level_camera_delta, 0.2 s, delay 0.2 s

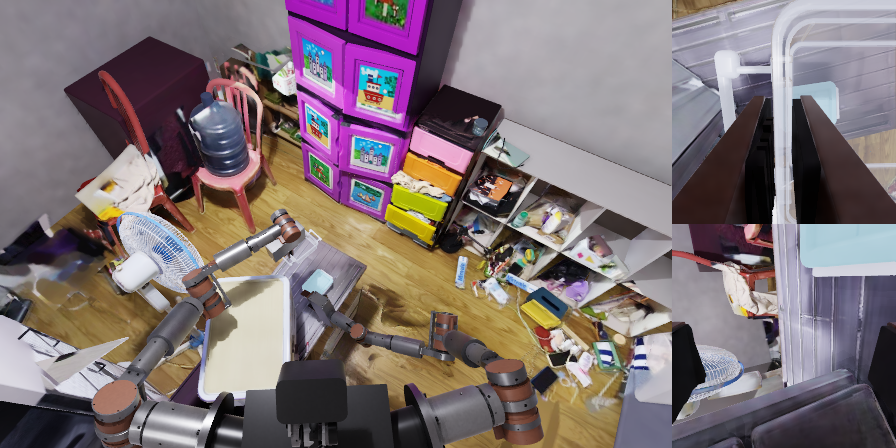R -117 1449 573, -67 43 60, 32 90 -29, 72. L -181 1248 678, -1 100 8, 72 -5 69, 7. Camera 1548, 0 84 54, 100 0 0

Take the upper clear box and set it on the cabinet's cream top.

L491455503502500501493
